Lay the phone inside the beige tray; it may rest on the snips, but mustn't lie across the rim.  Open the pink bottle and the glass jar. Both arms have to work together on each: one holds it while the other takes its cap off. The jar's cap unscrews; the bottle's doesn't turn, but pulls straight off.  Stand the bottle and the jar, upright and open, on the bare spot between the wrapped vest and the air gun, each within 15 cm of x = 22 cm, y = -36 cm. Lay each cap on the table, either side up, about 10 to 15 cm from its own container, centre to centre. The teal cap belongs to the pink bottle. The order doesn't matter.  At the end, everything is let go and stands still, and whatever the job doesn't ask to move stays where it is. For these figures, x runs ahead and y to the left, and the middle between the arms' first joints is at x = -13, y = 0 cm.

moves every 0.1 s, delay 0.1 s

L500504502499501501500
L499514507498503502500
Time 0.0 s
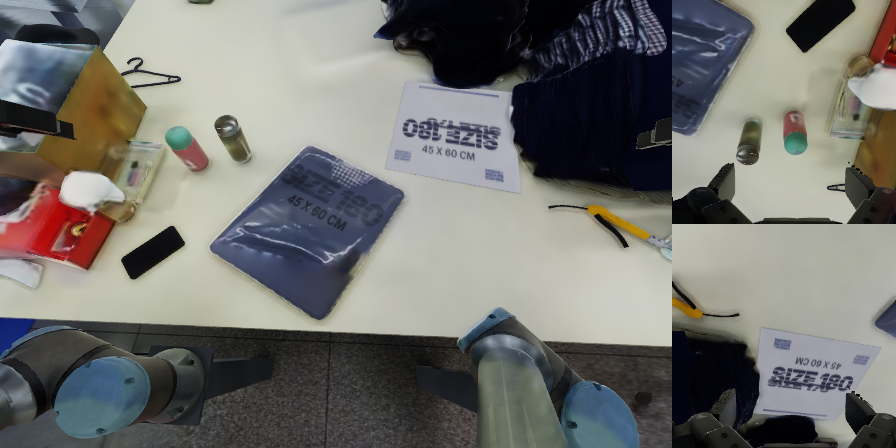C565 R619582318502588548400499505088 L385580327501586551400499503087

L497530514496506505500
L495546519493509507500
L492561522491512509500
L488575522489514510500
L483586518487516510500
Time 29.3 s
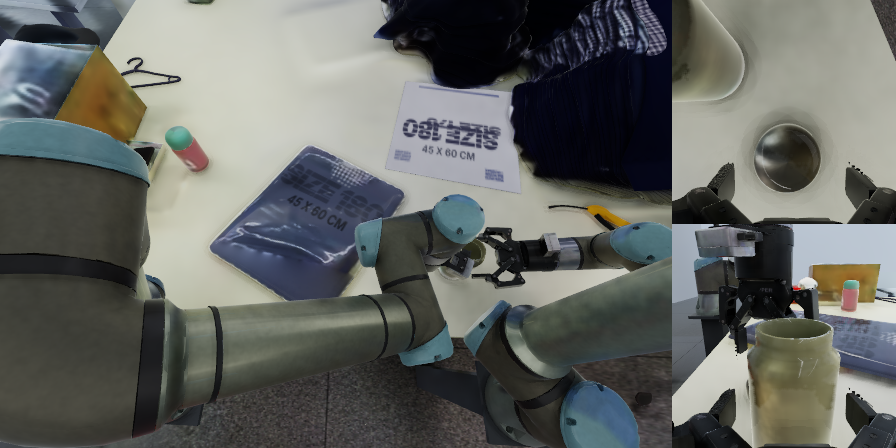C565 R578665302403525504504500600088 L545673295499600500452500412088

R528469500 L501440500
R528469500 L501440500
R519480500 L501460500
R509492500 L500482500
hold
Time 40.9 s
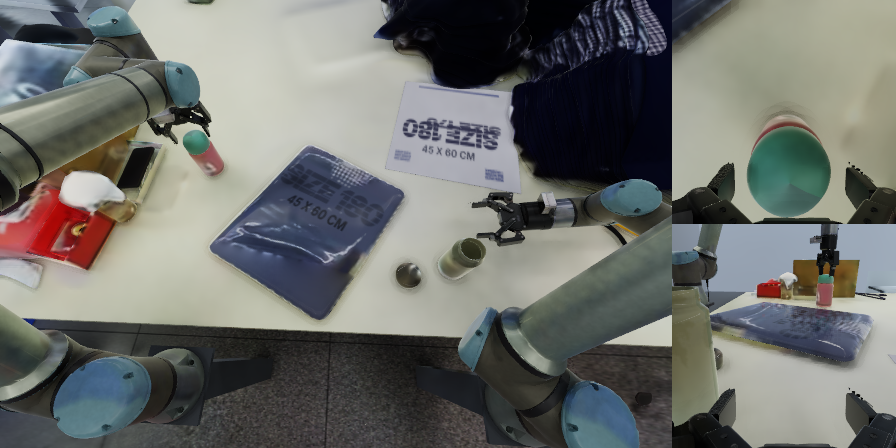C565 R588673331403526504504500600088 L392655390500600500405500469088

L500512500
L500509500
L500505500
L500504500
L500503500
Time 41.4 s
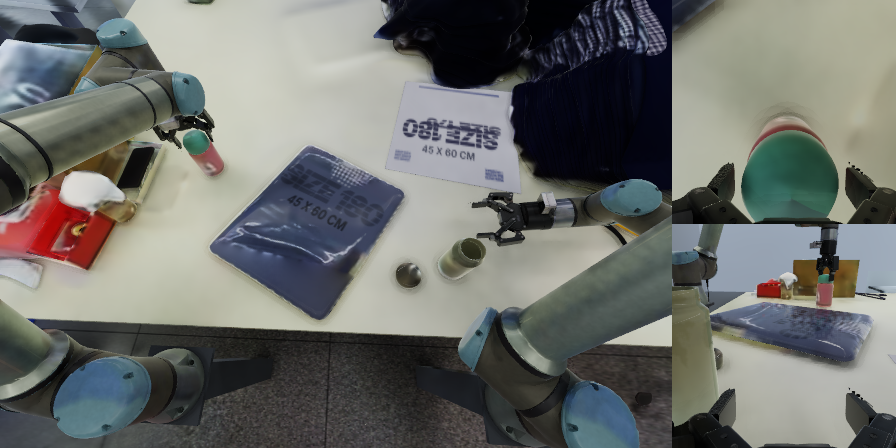C565 R588673331403526504504500600088 L392660390500600500405500469088

hold
hold
hold
hold
L500500500500500500460
L500499500500500500460
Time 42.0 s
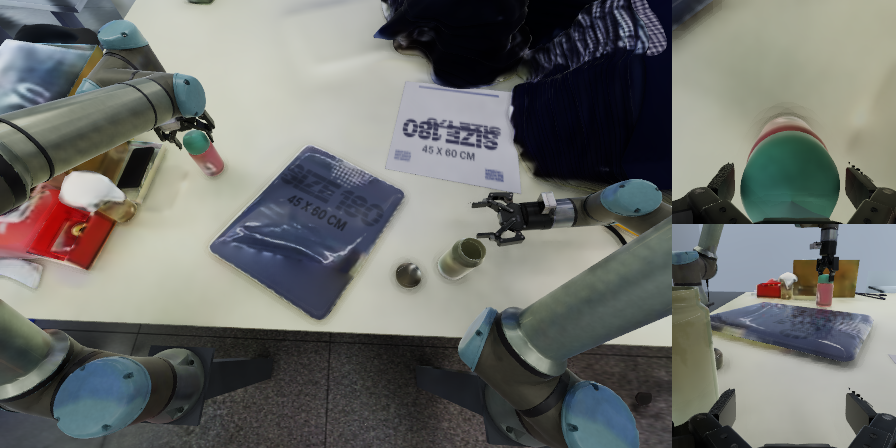C565 R588673331403526504504500600088 L392660390500600500405500469088

L500499500500500500460
L500499500500500500467
L500491500500500500470
L500484500500500500470
L500475501500500500470
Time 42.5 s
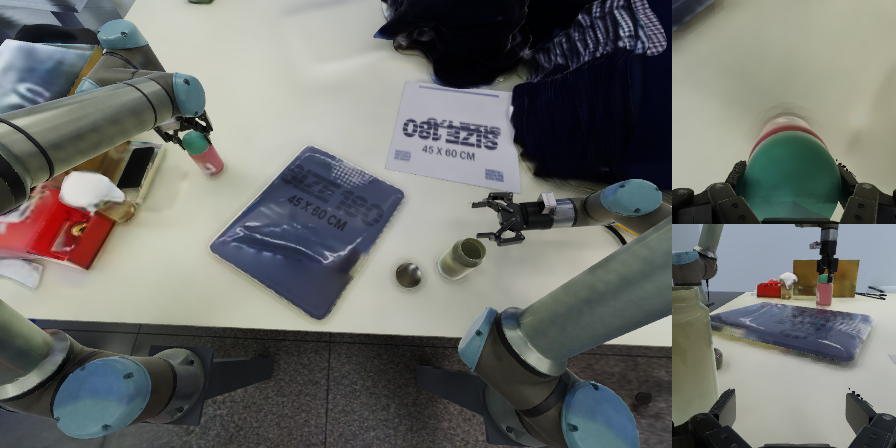C565 R588673331403526504504500600088 L392659390500600500405500469071

L500473501
L519467496
L538464489
L554461485
L553461485
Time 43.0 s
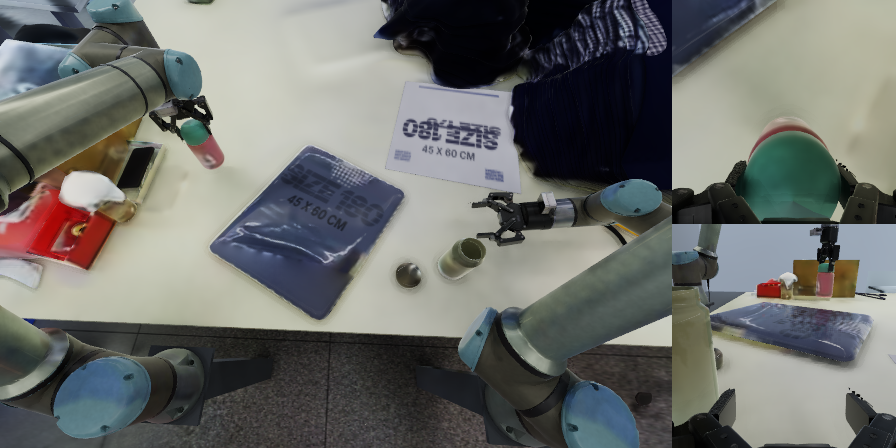C565 R588673331403526504504500600088 L400646387500600499405500469071

L553461485
L553461485
L553461485
L553461485
L553461485
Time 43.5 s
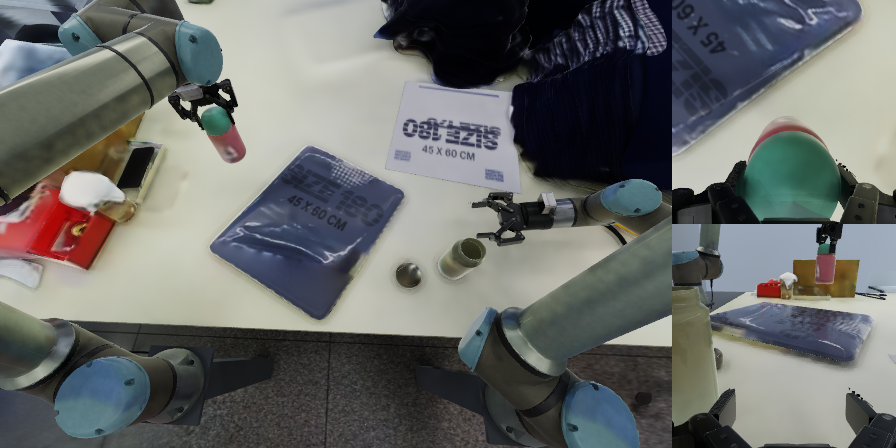C565 R588673331403526504504500600088 L422632381500600499405500469071

L553462484
L533475490
L514488496
L500498501
L500498501
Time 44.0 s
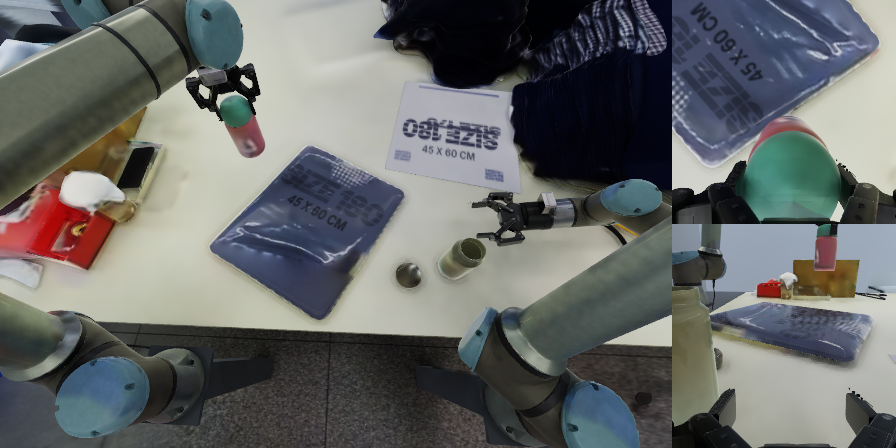C565 R588673331403526504504500600088 L440619375500600499405500469071

L500498501
L500498501
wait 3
L511501502500504500490
L541505508500512500490
L587513512500525500490
L632523510500537500490
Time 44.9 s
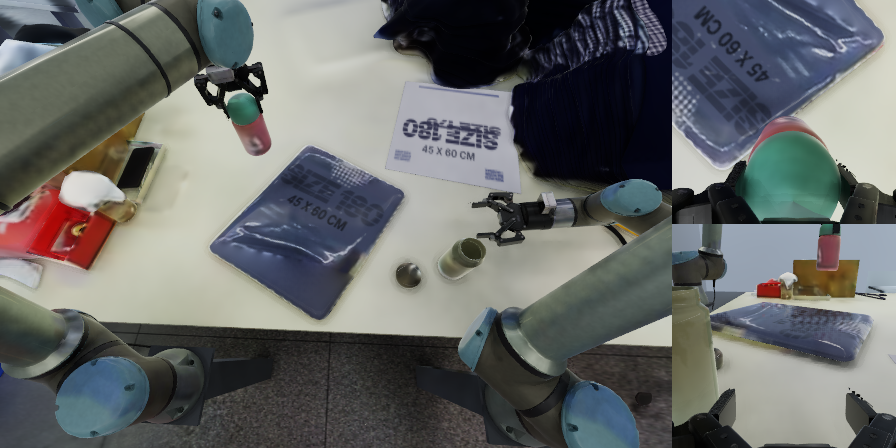C565 R588673331403526504504500600088 L448619377500600500402500478071

L667533497500547500490
L616524493500532500490
L627531477500534500490
L646540457500540500490
L631536459500536500490
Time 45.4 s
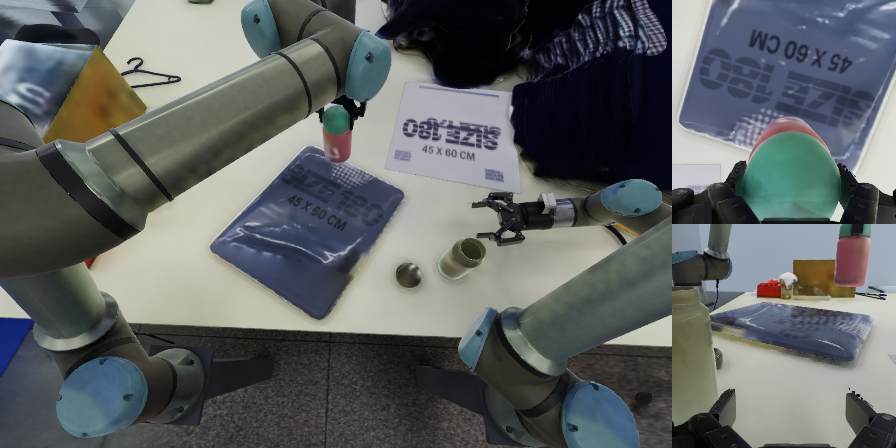C565 R588673331403526504504500600088 L508631374500600500406500535071

L620539445500534500490
L619543431500535500490
L607538436500531500490
L583535439499526501490
L567531443500522501490
